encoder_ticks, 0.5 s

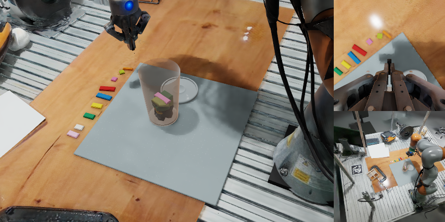R joints -7 34 -2 -85 1 62 26, 559 -89 133, -1 0 -100, -57 -82 1, 6. Camera 67 565 739, 35 -57 -74, -89 -46 -6
1964,2436,2024,1076,2057,2754,2340,6

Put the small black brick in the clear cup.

2034,2219,2040,882,2047,2774,2423,0
